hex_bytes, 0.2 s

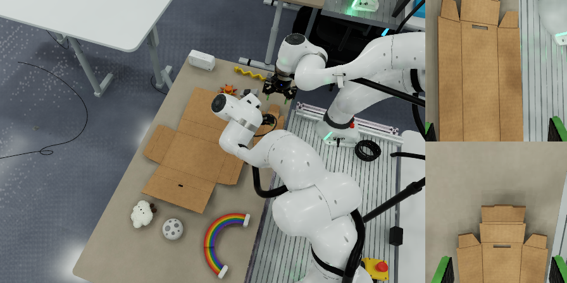R 292 1073 854, 0 100 0, 96 0 -28, 78. L 216 1074 719, 56 78 28, 83 -50 -24, 89. Camera 1169, 0 86 51, 100 0 0

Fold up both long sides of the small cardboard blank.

7F97FC81A8008008001DB8008008007FF808803000
